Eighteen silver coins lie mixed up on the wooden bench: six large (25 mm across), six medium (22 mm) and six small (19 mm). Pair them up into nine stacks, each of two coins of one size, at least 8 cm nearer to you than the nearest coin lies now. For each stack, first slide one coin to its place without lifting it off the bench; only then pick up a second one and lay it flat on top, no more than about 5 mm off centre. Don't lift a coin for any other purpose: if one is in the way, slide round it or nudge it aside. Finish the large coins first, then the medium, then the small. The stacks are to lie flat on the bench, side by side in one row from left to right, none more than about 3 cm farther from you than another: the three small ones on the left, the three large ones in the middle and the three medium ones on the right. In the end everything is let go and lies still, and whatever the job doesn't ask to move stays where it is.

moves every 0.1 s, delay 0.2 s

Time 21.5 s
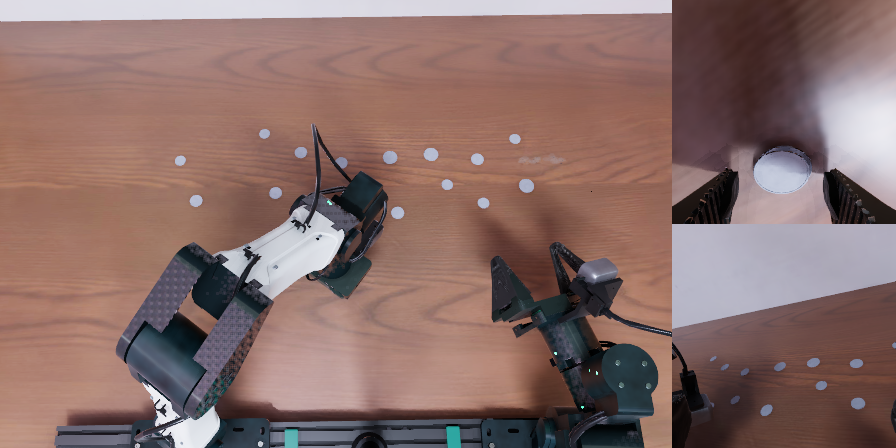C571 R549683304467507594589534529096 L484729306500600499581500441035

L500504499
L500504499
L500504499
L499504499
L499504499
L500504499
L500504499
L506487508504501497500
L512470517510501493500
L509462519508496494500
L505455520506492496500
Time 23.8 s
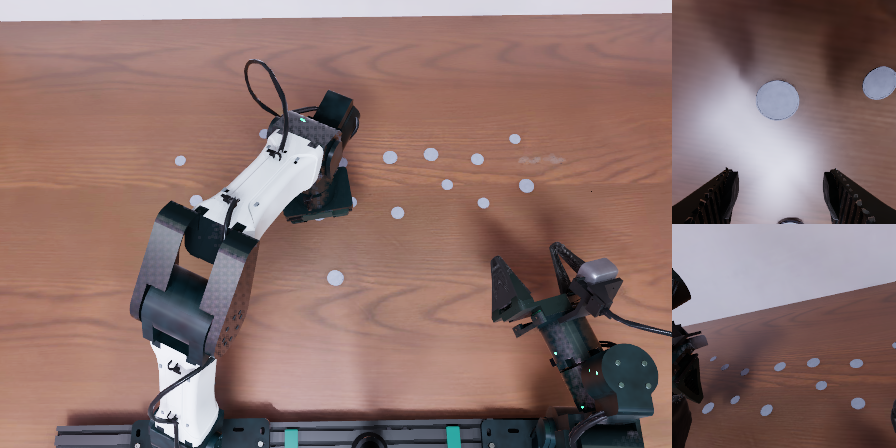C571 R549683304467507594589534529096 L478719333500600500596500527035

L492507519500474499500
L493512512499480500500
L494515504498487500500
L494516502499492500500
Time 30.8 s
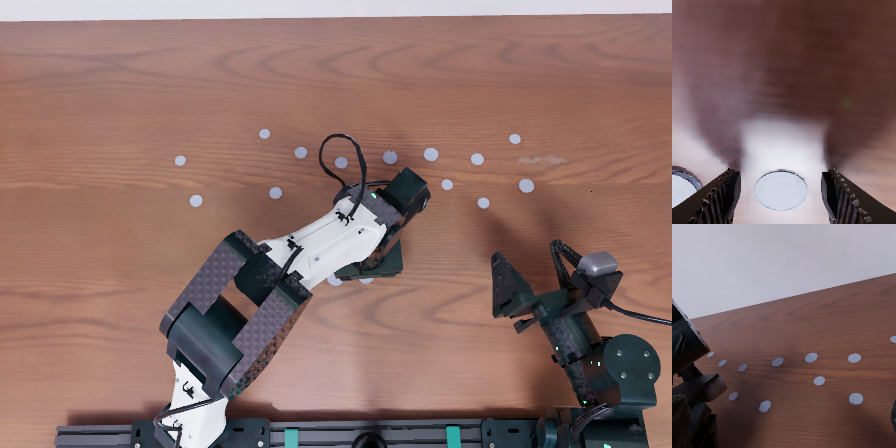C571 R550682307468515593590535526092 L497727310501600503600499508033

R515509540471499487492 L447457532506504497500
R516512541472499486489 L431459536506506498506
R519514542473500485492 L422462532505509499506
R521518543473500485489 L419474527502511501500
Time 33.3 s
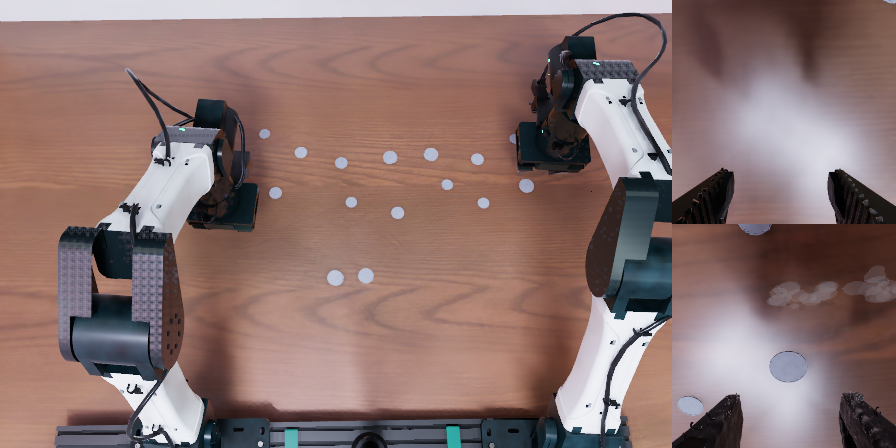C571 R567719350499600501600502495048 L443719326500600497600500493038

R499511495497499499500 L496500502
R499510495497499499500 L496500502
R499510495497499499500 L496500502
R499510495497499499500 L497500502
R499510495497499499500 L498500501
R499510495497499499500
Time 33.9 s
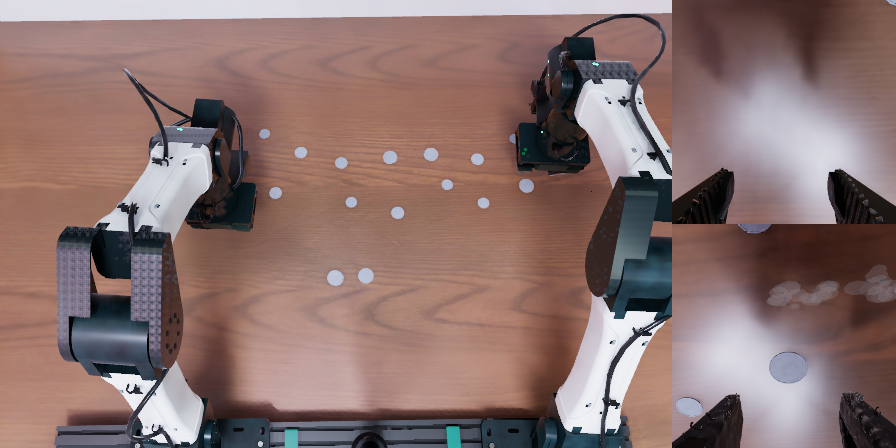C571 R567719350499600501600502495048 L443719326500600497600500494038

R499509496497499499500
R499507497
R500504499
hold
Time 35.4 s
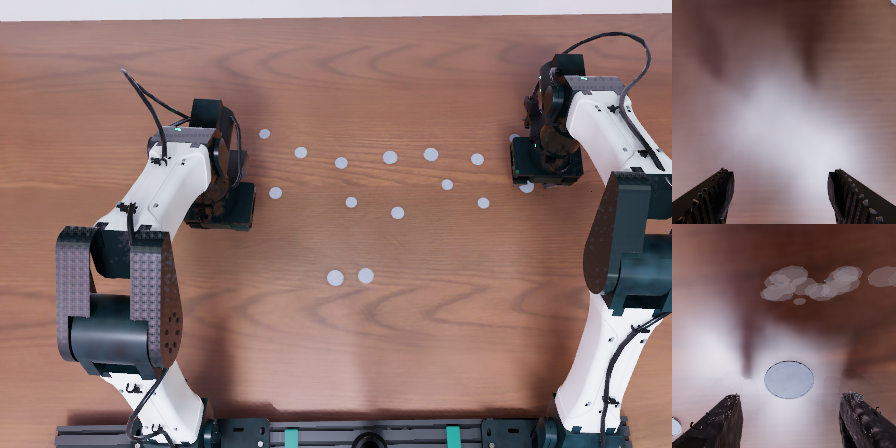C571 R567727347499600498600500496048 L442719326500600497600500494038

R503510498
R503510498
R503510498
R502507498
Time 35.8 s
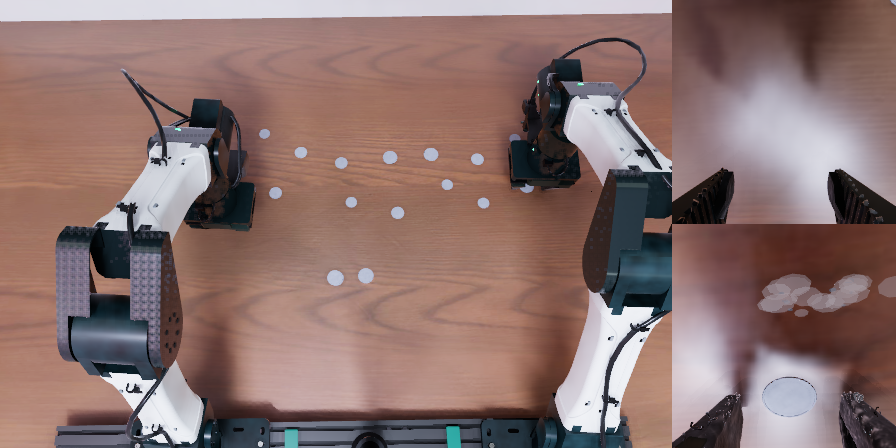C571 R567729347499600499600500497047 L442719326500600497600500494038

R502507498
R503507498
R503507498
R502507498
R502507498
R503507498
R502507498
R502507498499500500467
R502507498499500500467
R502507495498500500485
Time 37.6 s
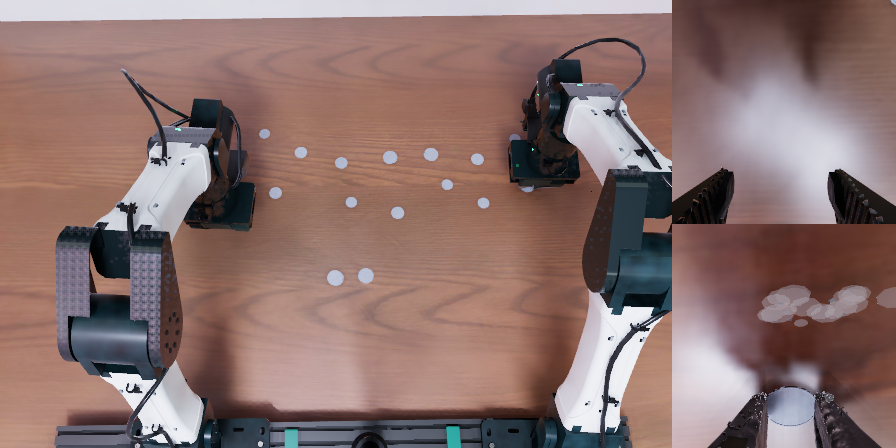C571 R567727348500600501600500497024 L442719326500600497600500494038

R451461475504483500490
R440472464503479501490
R436481462503478501490
R436486461502478501490
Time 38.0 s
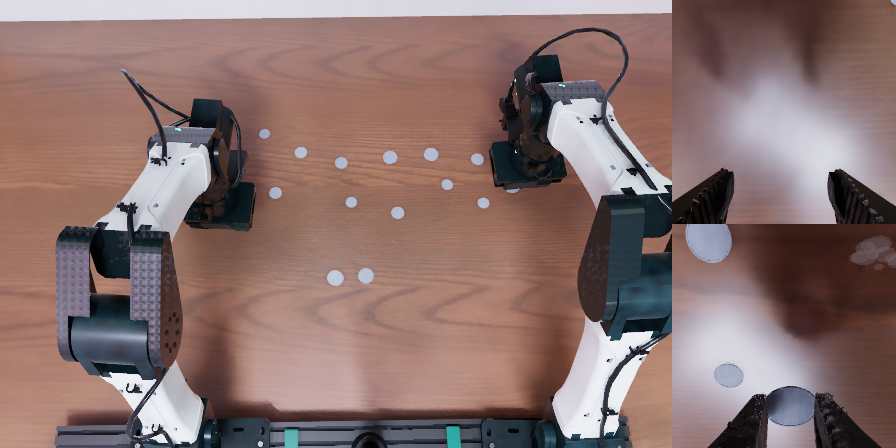C571 R552718340500600502599500514024 L442719326500600498600500494038

R435488465503478502490
R434488466504478502490
R434488466504478503490
R435491464503478503490
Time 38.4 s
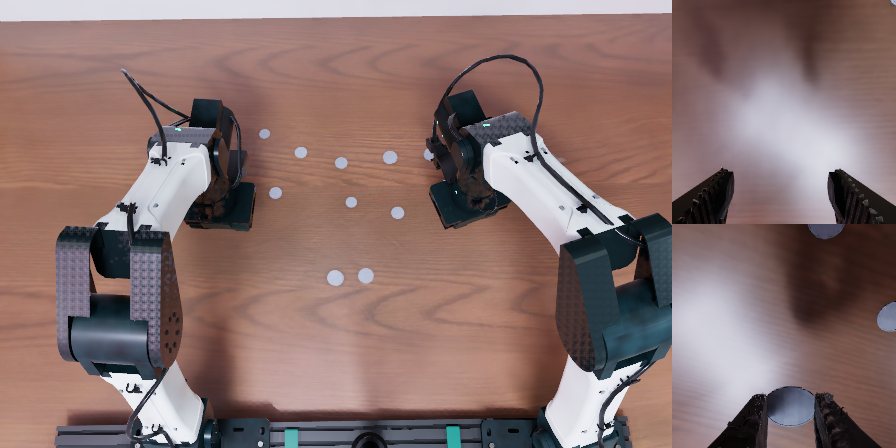C571 R529718326500600500591500541024 L442719326500600498600500494038

R436495463502479502490
R444499467501482502490
R451504472500486501490
R467508483499492501490
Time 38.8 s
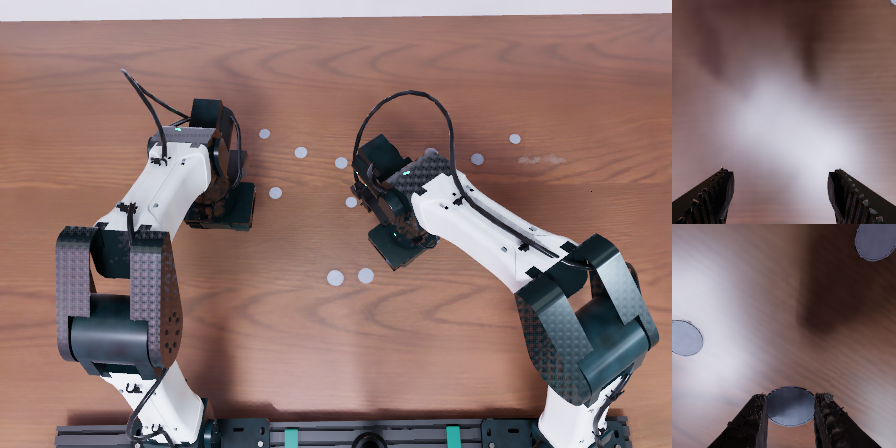C571 R510718314500600500578500563024 L442719326500600498600500494038

R476508492500496501490
R484503501501499503490
R489500504502501503490
R492501505502502503490
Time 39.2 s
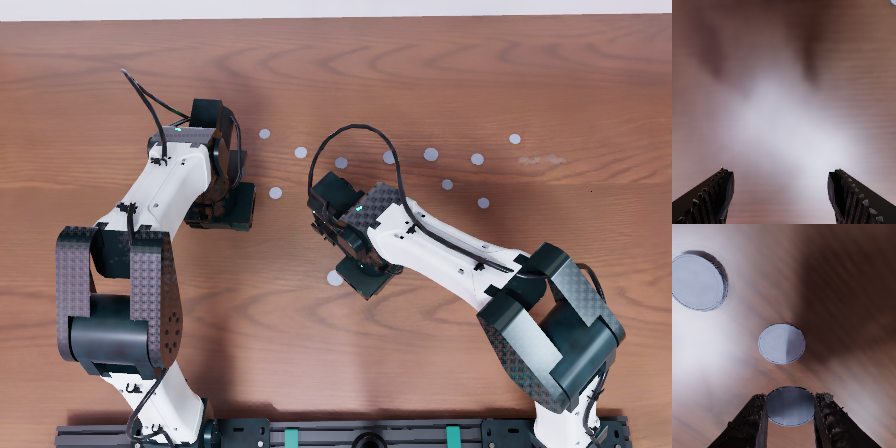C571 R500723306503600498569500573024 L442719326500600498600500494038

R493502504501502503490
R496502502
R497502501
R498501500
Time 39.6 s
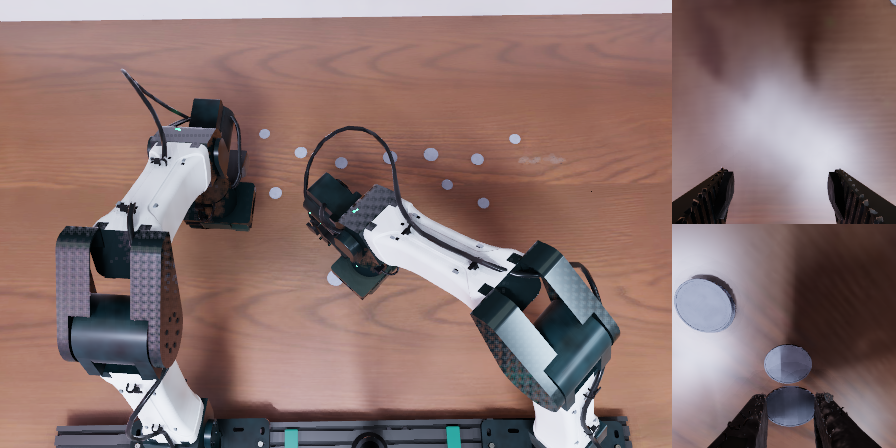C571 R499724307501600500569499573024 L442719326500600498600500494038

hold
hold
hold
hold
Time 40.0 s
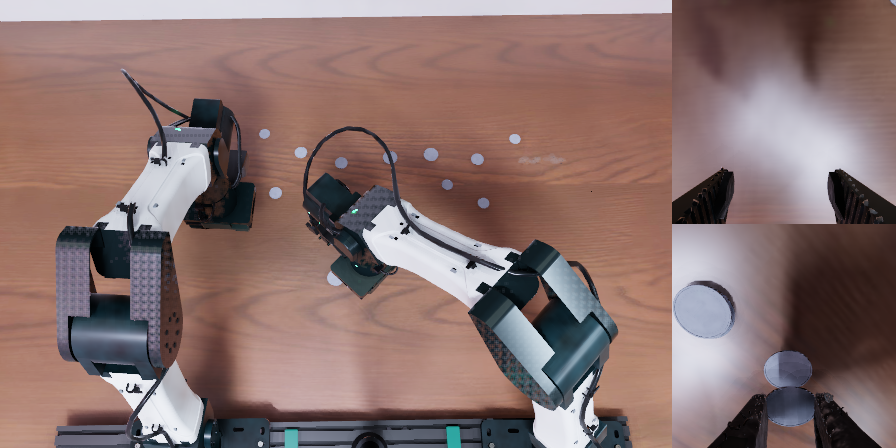C571 R498725307501600500569499572024 L442719326500600498600500494038

R497503501
R496506502
R496509503
R496508503
R497506502
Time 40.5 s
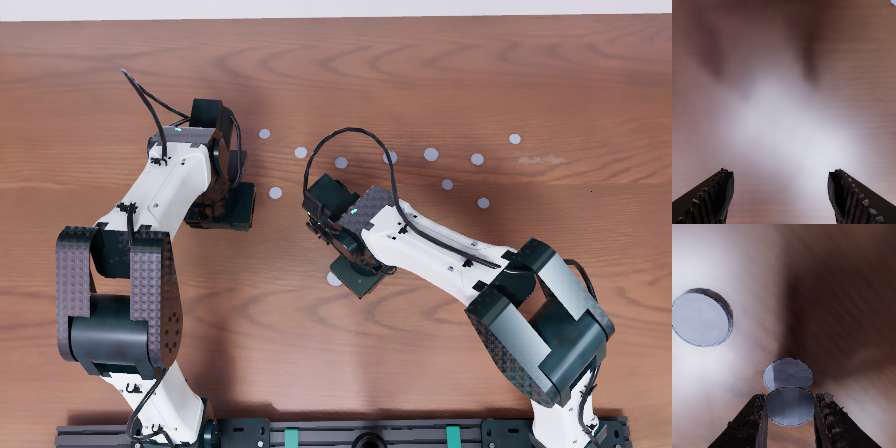C571 R498727308501600500570499572024 L442719326500600498600500494038

R498504501
R499502500
R500502499
hold
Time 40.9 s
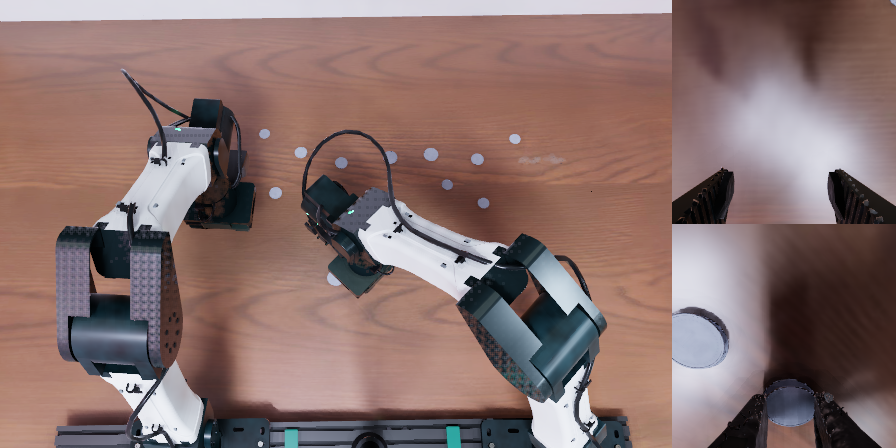C571 R497728308500600500570499572024 L442719326500600498600500494038

hold
R500501499499500500514
R500501499499500500512
R499501499499500500507
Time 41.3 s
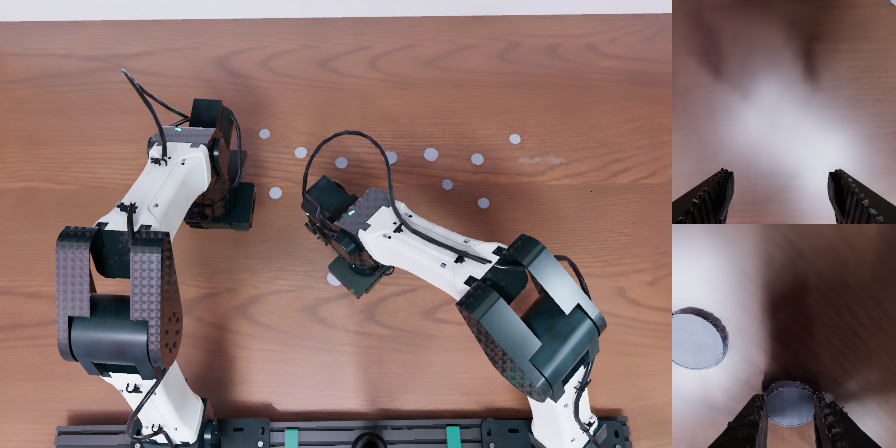C571 R497729308500600500570499572027 L442719326500600498600500494038

hold
hold
hold
R500502499499500499500
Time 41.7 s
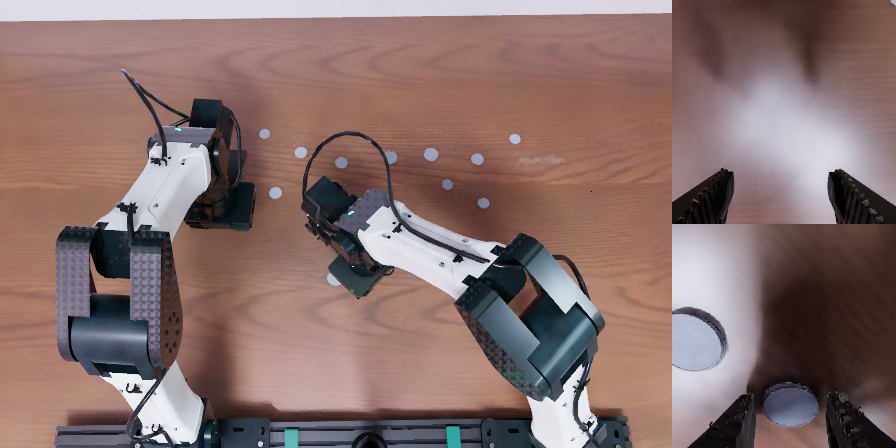C571 R497729308501600500570499572035 L442719326500600498600500494038

R501506498498500499500
R501505498
R501505498
R501505498
R501505498
R501505498
R501505498
R501505498
R501505498
R494485506503500504500
R486465514509500508500
R494463520507505506500
R502460526504509504500
R516466542503519502500
R530474559503528502500
R538483572504536502500
R542492573503539501500
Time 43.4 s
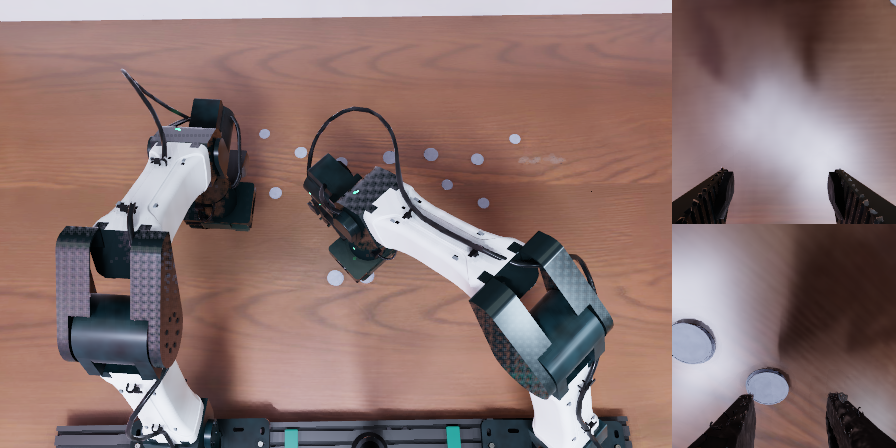C571 R500720318498600503580500560035 L442719326500600498600500494038

R542495571503539501500
R541494571504540501500
R541492572504540501500
R542492572505541501500
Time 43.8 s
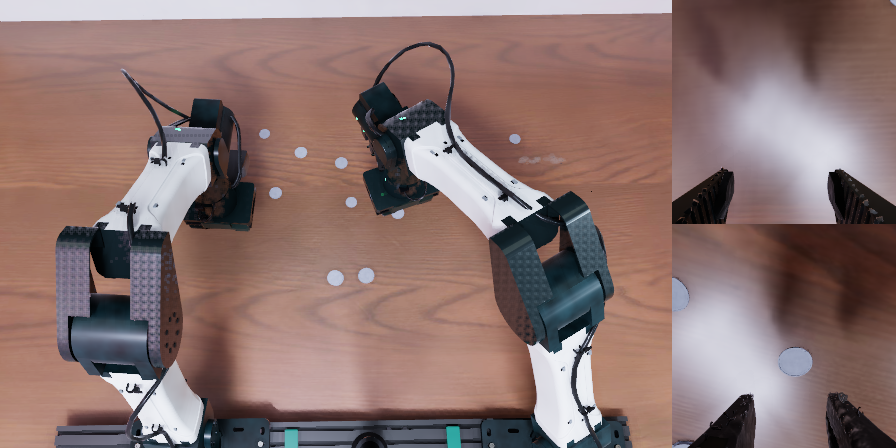C571 R513719341498600504597501523035 L442719326500600498600500494038

R539496564505537500500
R536499555504533499500
R526504539503524499500
R519508529504517499500
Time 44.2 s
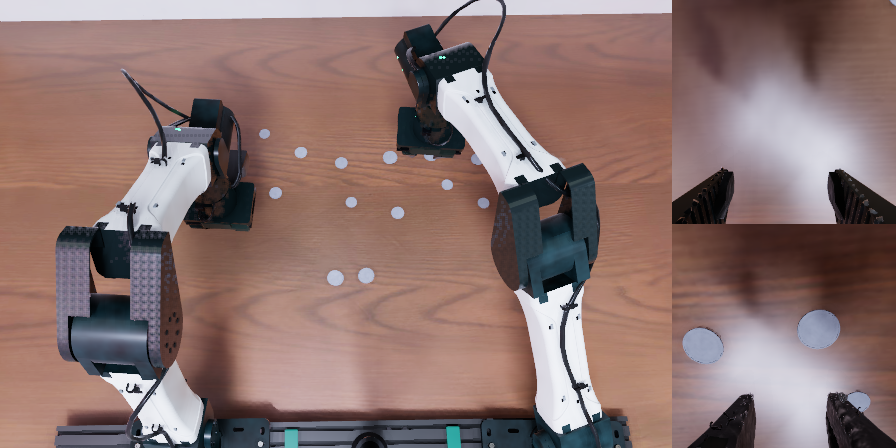C571 R524719362499600505599502485035 L442719326500600498600500494038

R514511514502510498500
R512512506501506498500
R512514501500504497500
R513517498498503497500
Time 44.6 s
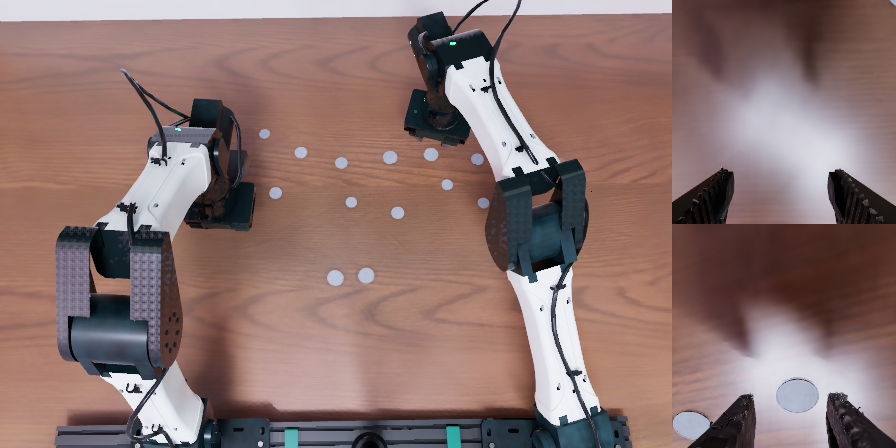C571 R526724367499600506596502472035 L442719326500600498600500494038

R513512499499503497500
R511509502500502498500
R512510502500502498500
R511511502501502498500
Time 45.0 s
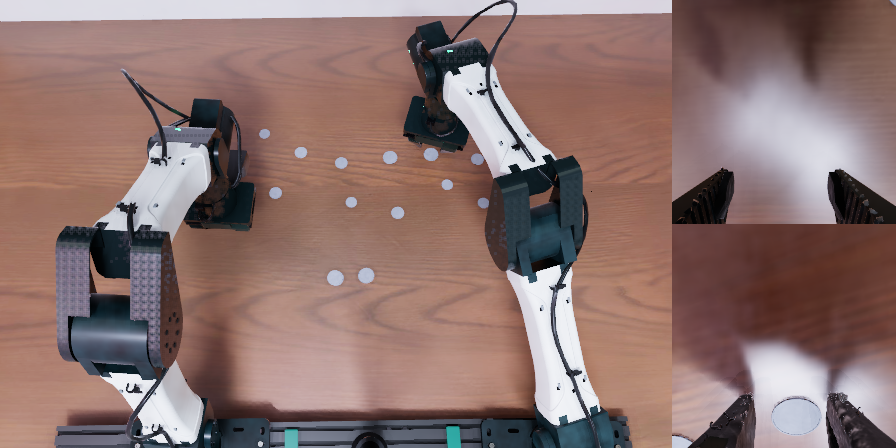C571 R527729366500600504596501471035 L442719326500600498600500494038

R512509501500502497500
R512509501499502497500
R512509501499502497500
R512509501499502497500
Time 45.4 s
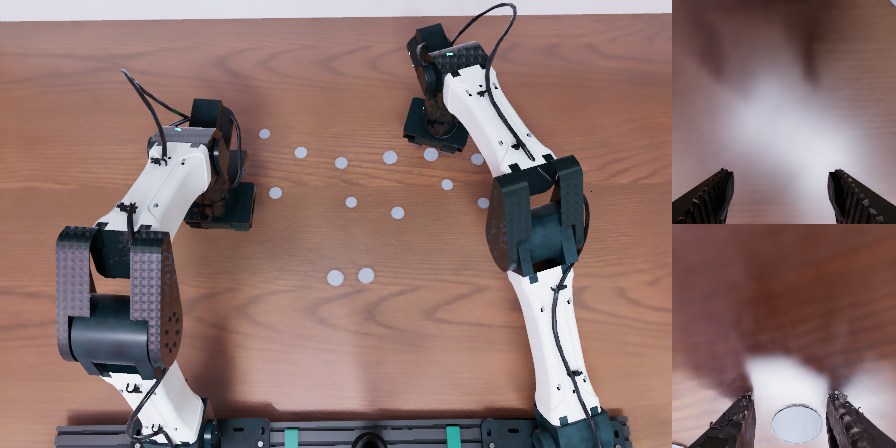C571 R527729367500600506596502471035 L442719326500600498600500494038

R512509501499502497500
R512509501499502497500
R512509501499502497500
R512509501499502497500
R509504501499501497487
R506499502499500497487
R498500496499498498493
R490500491500497499500
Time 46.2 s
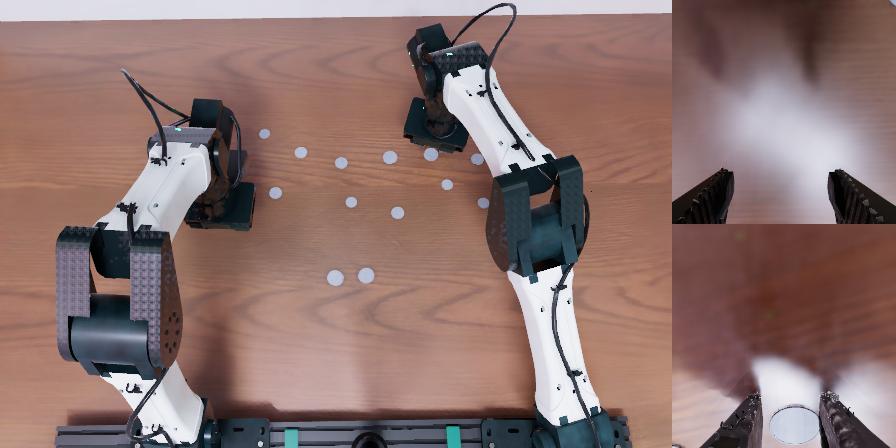C571 R527729367501600505596501471023 L442719326500600498600500494038

R491500481499496498500
R489500473498494499500
R490500467497493499500
R491500466497492499500
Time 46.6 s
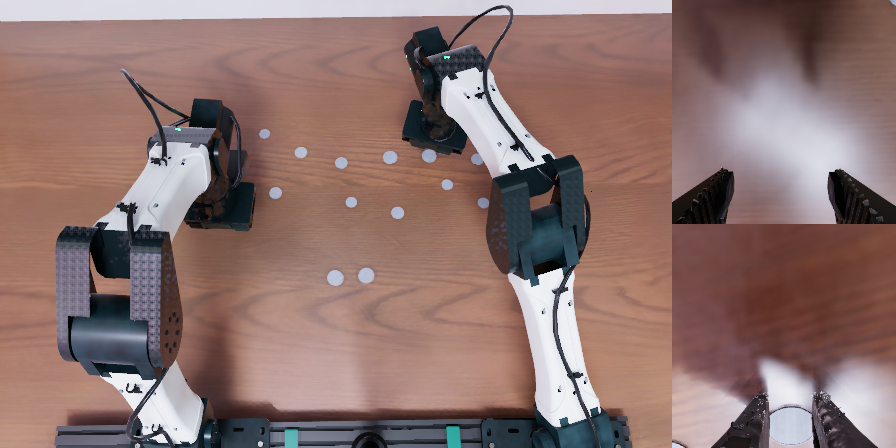C571 R526729364502600506596500473022 L442719326500600498600500494038

R493498465497492499500
R493497465497490500500
R494499465497490500500
R494500467498489500500
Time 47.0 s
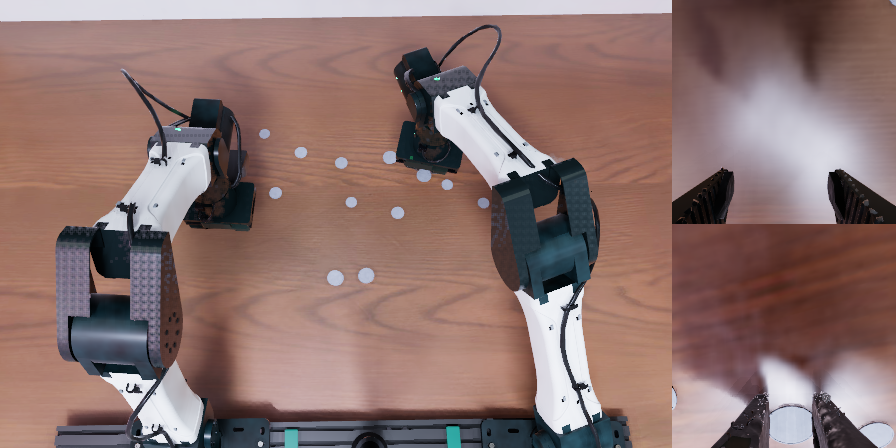C571 R523729354502600505598499479022 L442719326500600498600500494038

R494499466498490500500
R495499465497491500500
R496498465497496500500
R497499466498500500500
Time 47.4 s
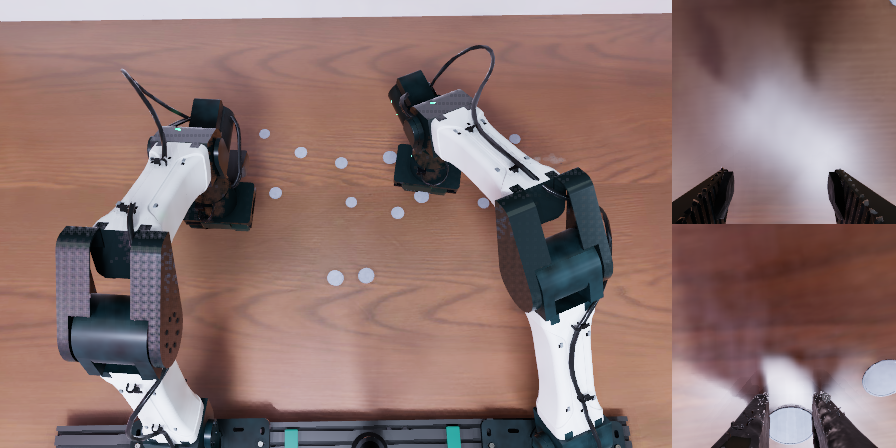C571 R522729344502600504599499487022 L442719326500600498600500494038

R497499466498507500500
R497499466498514500500
R496499466498518501500
R495500467498521501500
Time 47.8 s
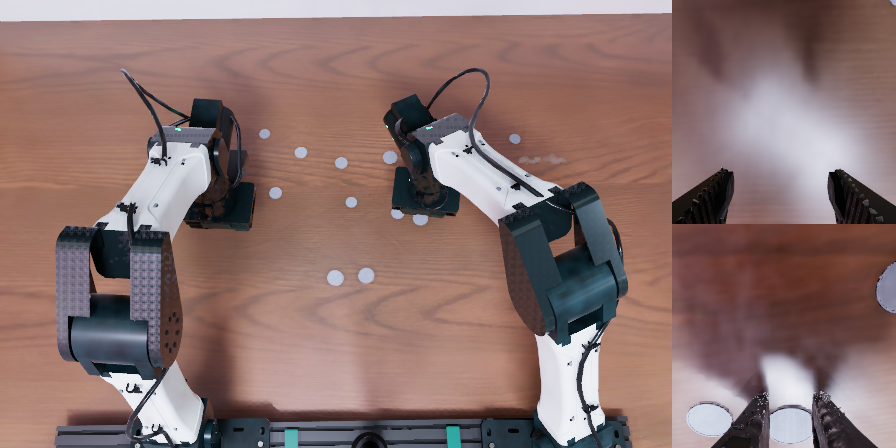C571 R521729334502600503599499483022 L442719326500600498600500494038

R494502467498520501500
R492504467498519500500
R491504466497516500500
R490503466497514500500
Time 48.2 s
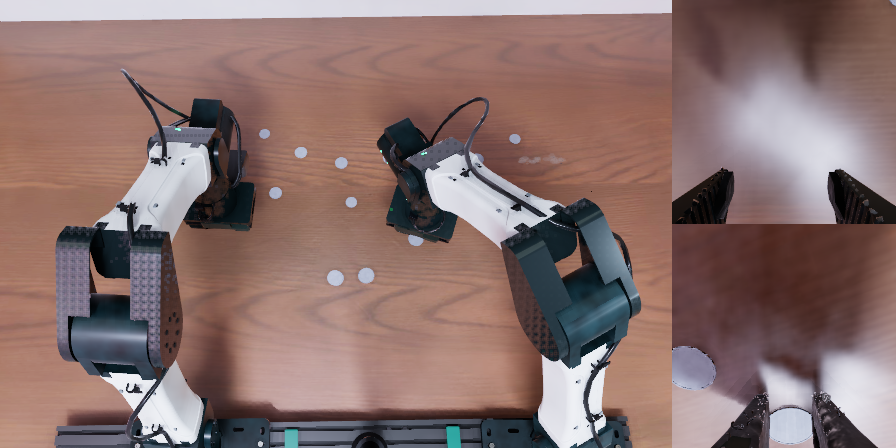C571 R519729325501600502594500465022 L442719326500600498600500494038

R494501474497510500500
R495500476497508500500
R495500477497506500500
R494499477498505500500
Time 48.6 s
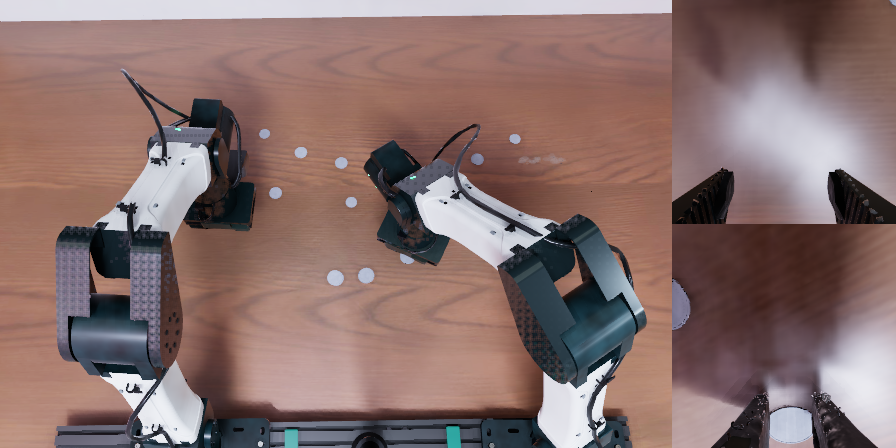C571 R516729319502600502589499455022 L442719326500600498600500494038

R496500482498503501500
R496499485498503501500
R497498486
R496498485
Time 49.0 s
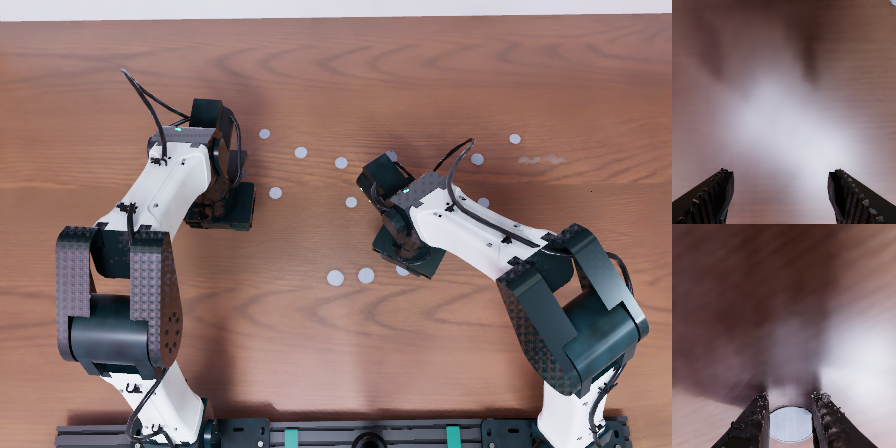C571 R514729314502600500587499451022 L442719326500600498600500494038

R496498485499501500500
R496498486
R496497486499502501500
R497497489
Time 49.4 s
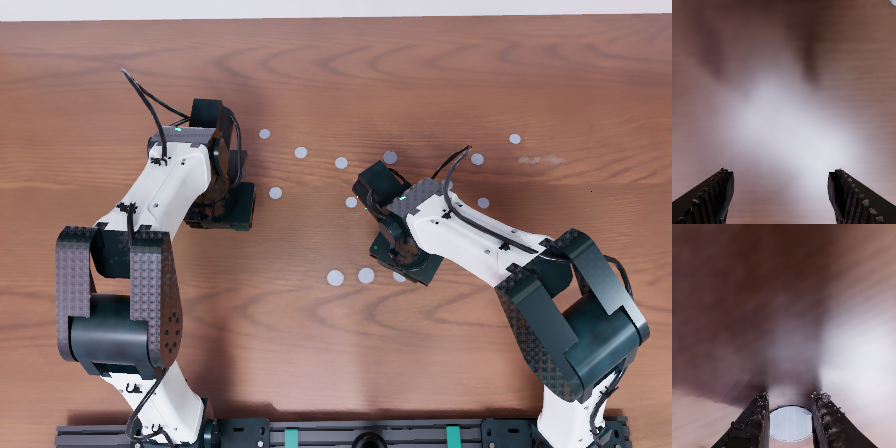C571 R513729311502600500586498450022 L442719326500600498600500494038

R498498493
R499498495
R500498495500500501512
R499497495500499501512
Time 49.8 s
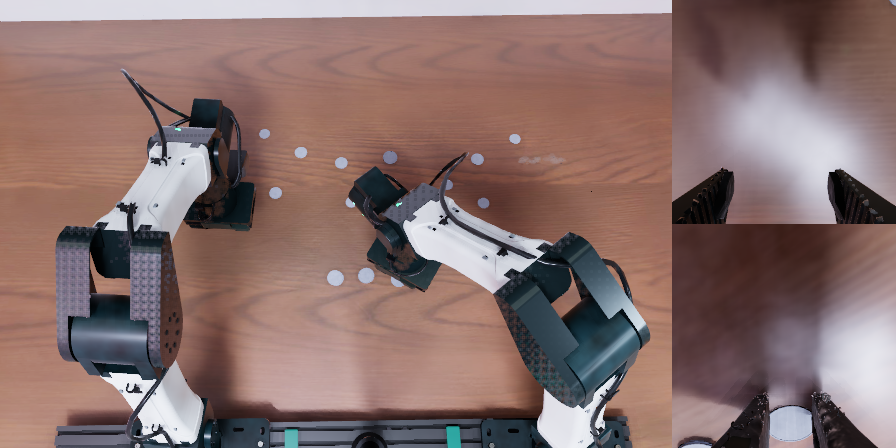C571 R512729309502600499585498448022 L442719326500600498600500494038

R499498496500499501506
R499498497
R499497497
R499498497
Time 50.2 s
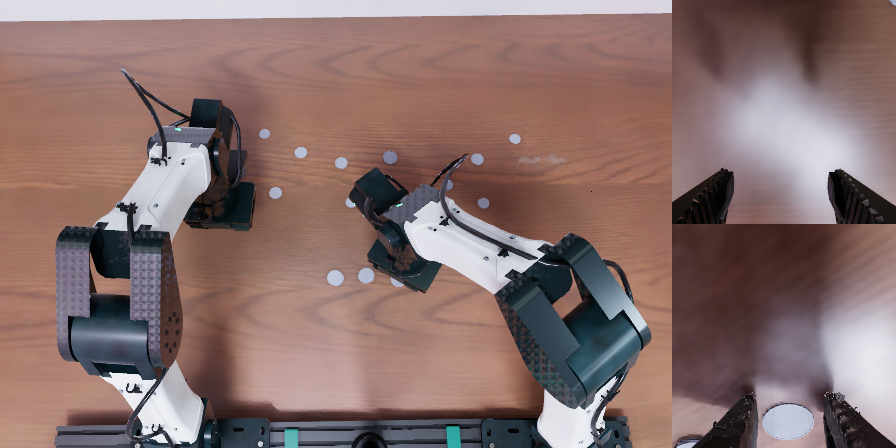C571 R512729309502600499585498448033 L442719326500600498600500494038

R499498497
R499498497
R499498497
R499498497
R500500500500500500500
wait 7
R494484509505500504500
R488468517510500507500
R491464523508496505505
R496464529505492502505
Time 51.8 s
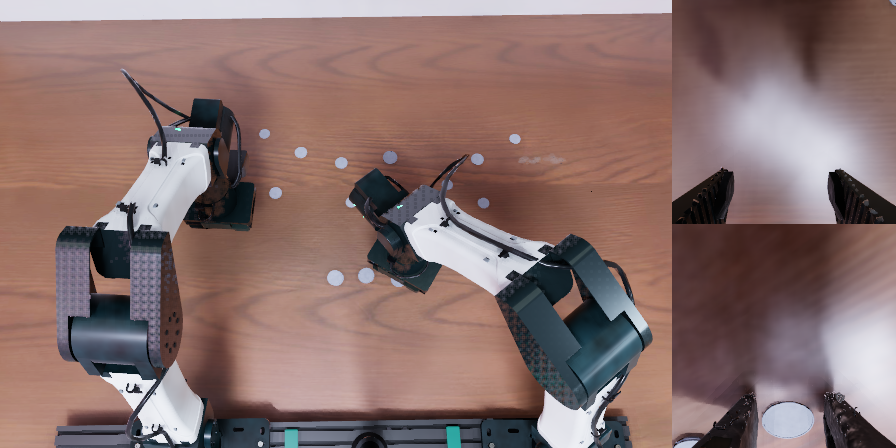C571 R512728309500600499585500448033 L442719326500600498600500494038

R499472547504480500505
R503481564505471498500
R506491578506462497500
R508495581507456497500
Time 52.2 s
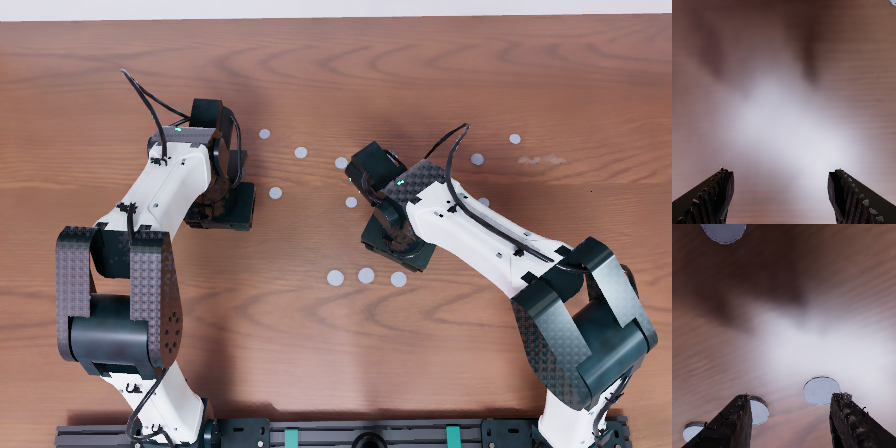C571 R509719321497600503591504460040 L442719326500600498600500494038

R507495583508452497505
R506495583509450496505
R505498573508454497500
R505502563508458497500
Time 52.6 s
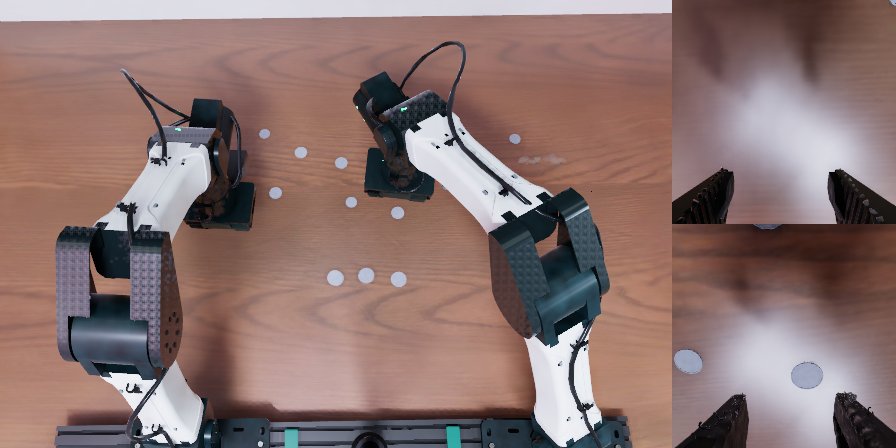C571 R509718346496600507600504501044 L442719326500600498600500494038

R506507545506469497500
R506511532505477498500
R507514517502486498500
R509517508500492498500
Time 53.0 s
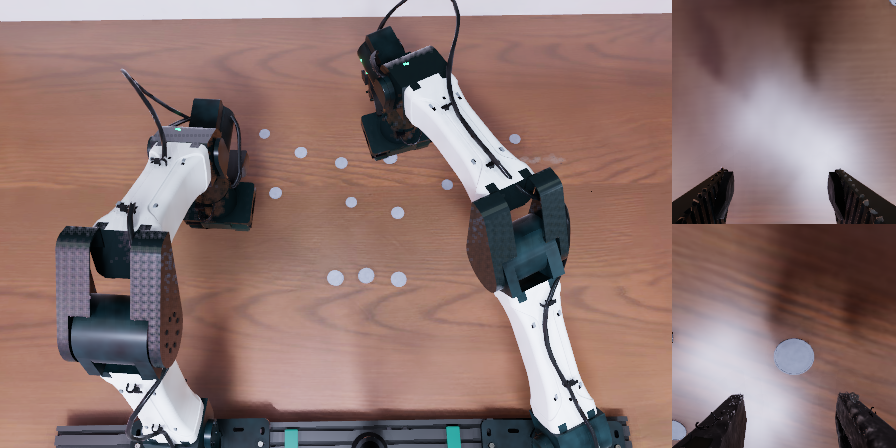C571 R508721362494599511594502534044 L442719326500600498600500494038

R510518504499496498500
R510519502499498498500
R511520501498500498500
R511518501
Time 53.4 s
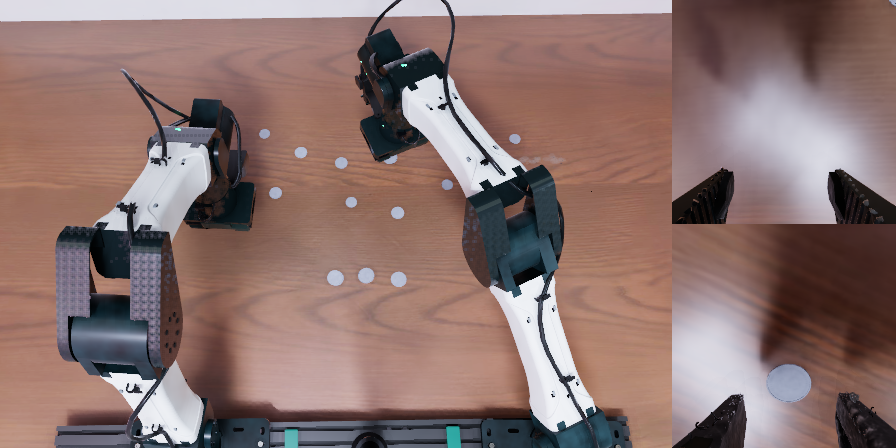C571 R508725362495599510591501541044 L442719326500600498600500494038

R510517503
R510517503
R510514503
R510511503
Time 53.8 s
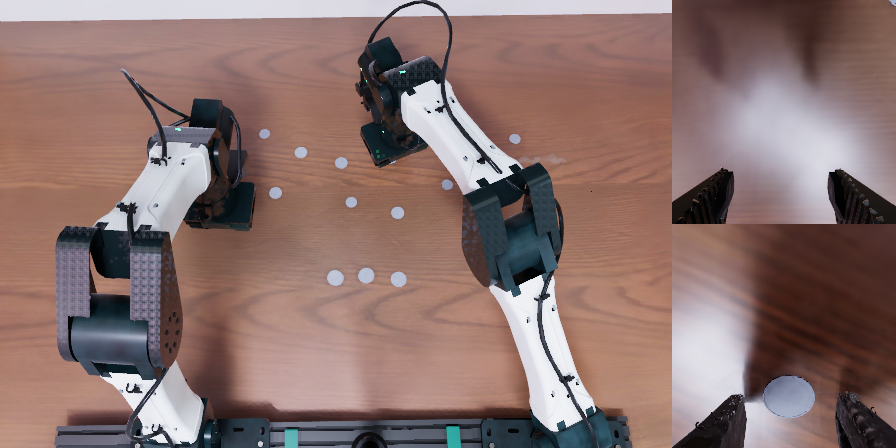C571 R509728362495599509591501541044 L442719326500600498600500494038

R510509503
R510509503
R510509503
R510509503
R510509503
R510509503
R510509503499500498470
R510509503499500498470
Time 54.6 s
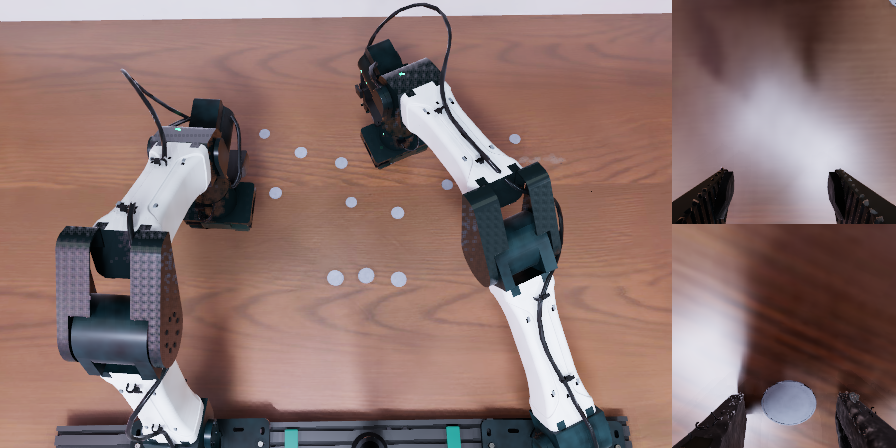C571 R509729362495599509591501541044 L442719326500600498600500494038

R509509503499500499486
R509509503499500499491
R509509503499500499491
R509509503499501499491
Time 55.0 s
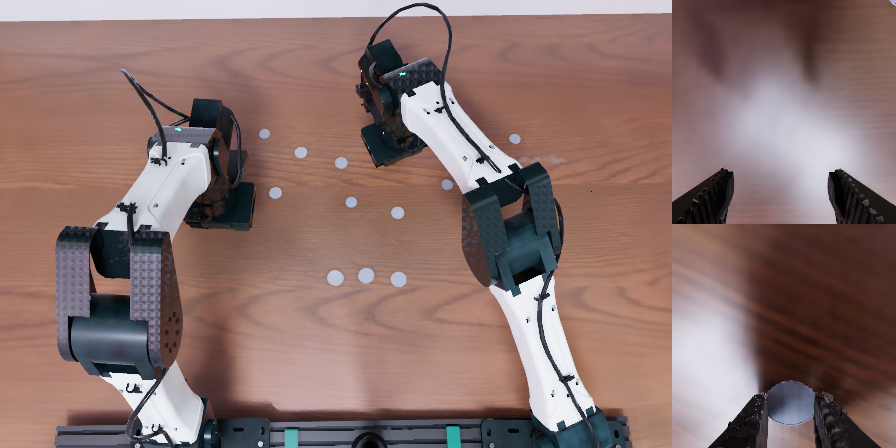C571 R509729362495599509591501541024 L442719326500600498600500494038

R501480509505501502490
R493450515512501505490
R496446502510499505490
R498444490507498503490
R500450463505495502490
R502464441502492501490
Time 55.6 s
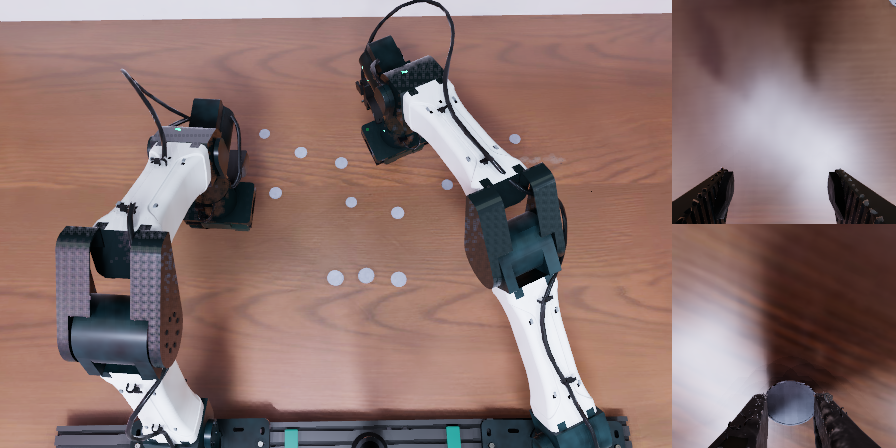C571 R509722361494599512591501541024 L442719326500600498600500494038

R499476425502488501490
R495481423503487501490
R496486422504487501490
R497490423504487502490
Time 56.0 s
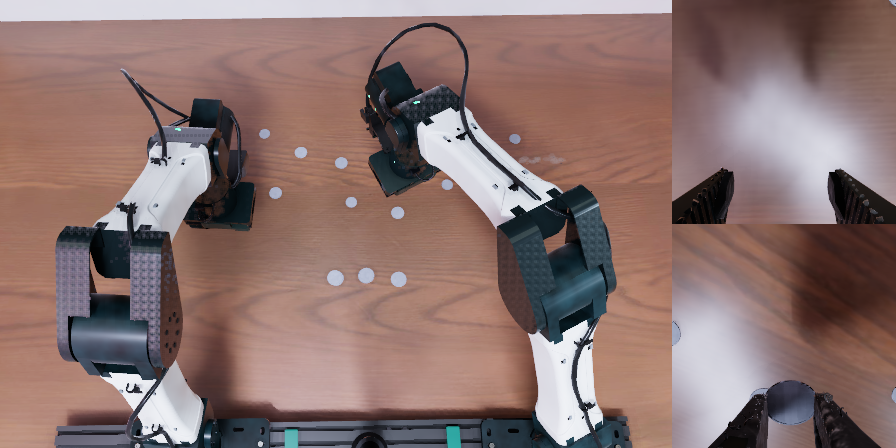C571 R511717338493599510587501549024 L442719326500600498600500494038

R498492433503488502490
R499494443503490501490
R497497463504493502490
R497500476503496502490
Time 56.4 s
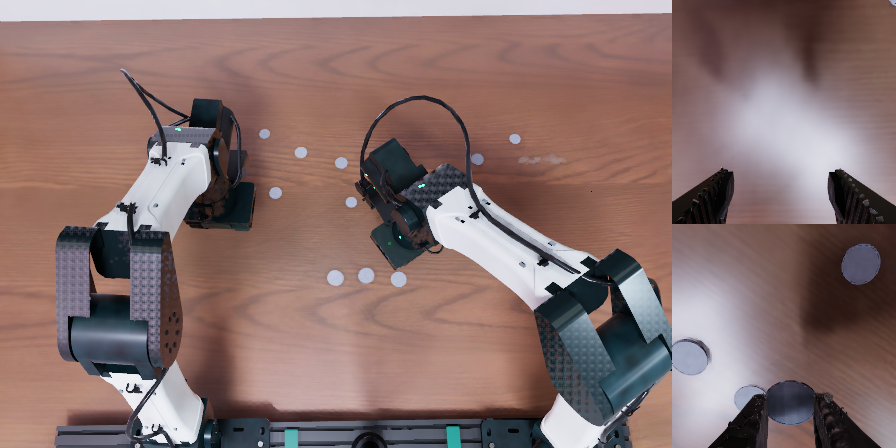C571 R511718313492599510579500561024 L442719326500600498600500494038

R499503490502499501490
R499506495
R499508498501501500490
R500511498499500499490
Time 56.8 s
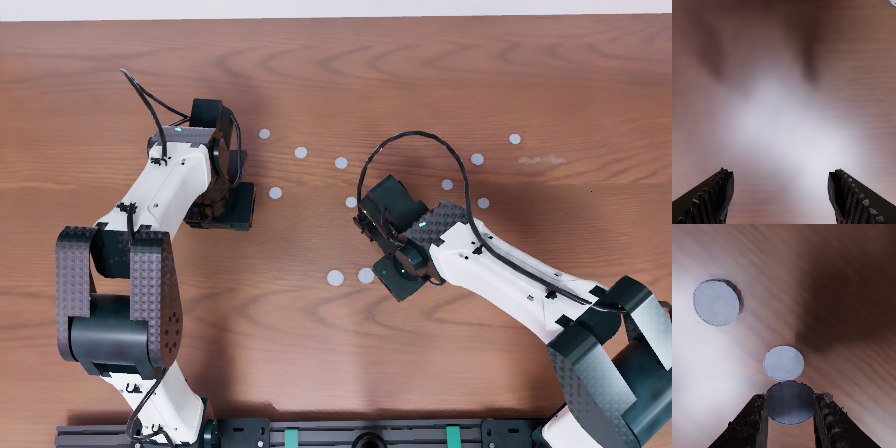C571 R512721307492599509577500564024 L442719326500600498600500494038

R500509498
R500507498
R499503499
R498501500
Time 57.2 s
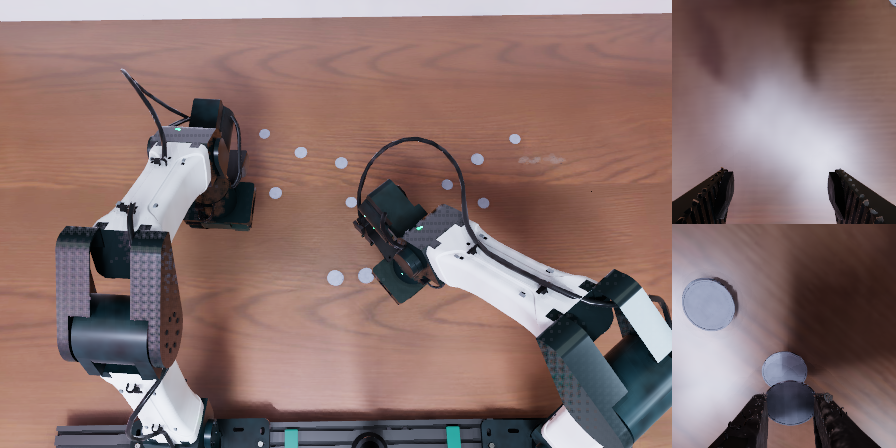C571 R512724306493599508577501564024 L442719326500600498600500494038

hold
hold
hold
R497504500
R495507500
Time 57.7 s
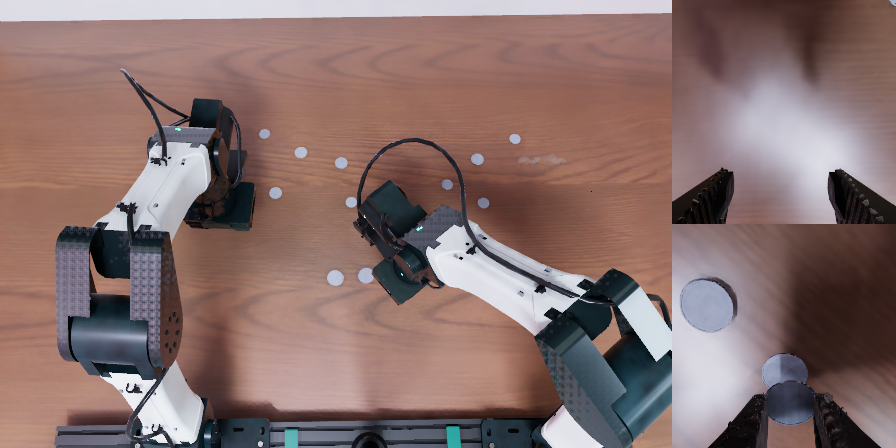C571 R512724306492599508577501564024 L442719326500600498600500494039

R496509501
R498510500
R500508500499500498490
R501506499
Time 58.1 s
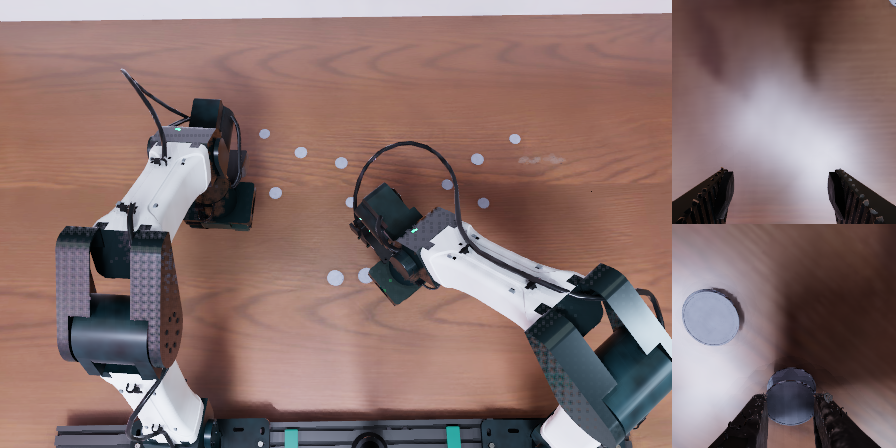C571 R510727307492599509576501565024 L442719326500600498600500494039

R500503500
R500500500
hold
hold
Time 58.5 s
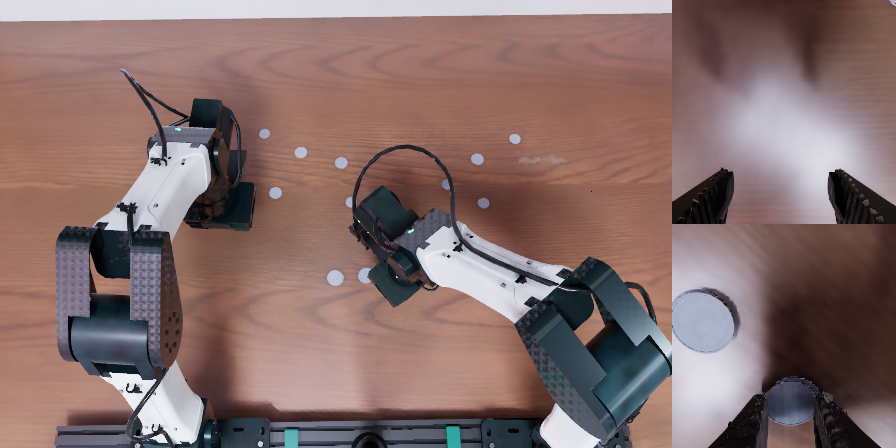C571 R510729306493600507576501565024 L442719326500600498600500494039

R500500501500500500514
R500500501500500500512
R500500501500500500508
hold
hold
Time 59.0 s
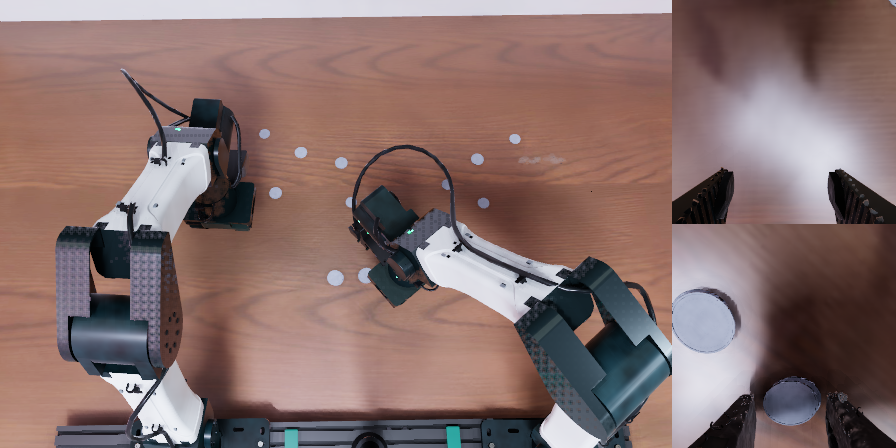C571 R510729306493600507576501565035 L442719326500600498600500494039

hold
R501503500499500499500
R502506498498500498500
R502505499
R501505499
R501505499
